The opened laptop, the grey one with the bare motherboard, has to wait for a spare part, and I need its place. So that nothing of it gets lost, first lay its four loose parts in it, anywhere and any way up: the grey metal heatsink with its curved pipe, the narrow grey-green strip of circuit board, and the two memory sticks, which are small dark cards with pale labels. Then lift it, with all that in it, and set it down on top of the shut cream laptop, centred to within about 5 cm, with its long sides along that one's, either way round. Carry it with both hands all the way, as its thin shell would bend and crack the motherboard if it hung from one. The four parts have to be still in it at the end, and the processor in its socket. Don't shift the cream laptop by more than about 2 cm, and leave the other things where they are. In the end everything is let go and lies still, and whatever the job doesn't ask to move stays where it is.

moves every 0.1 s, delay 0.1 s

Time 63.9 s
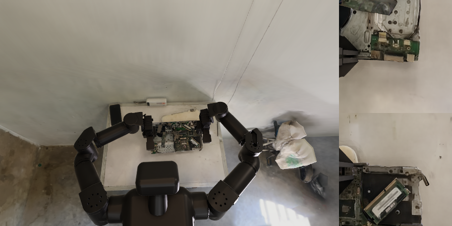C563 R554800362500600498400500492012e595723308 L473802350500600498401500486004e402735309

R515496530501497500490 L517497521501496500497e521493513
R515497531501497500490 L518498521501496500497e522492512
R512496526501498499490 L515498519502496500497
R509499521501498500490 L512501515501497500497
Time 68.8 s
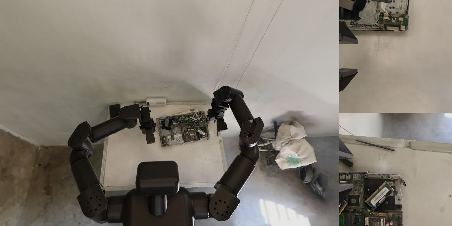C563 R570785374500600499401500483037e588705315 L470784354500600499403500476037e399724310

hold
hold
hold
hold
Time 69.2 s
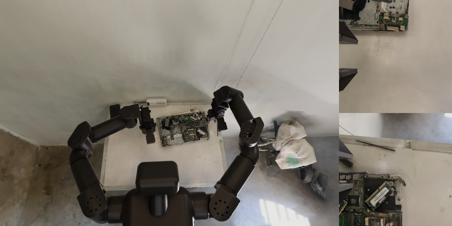C563 R570785374501600499401500483037e588705315 L470784354500600499403500476037e399724310

hold
hold
hold
hold
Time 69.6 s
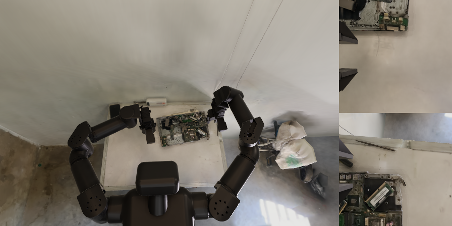C563 R570785374501600499401500483037e588705315 L470784354500600499403500476037e399724310

done
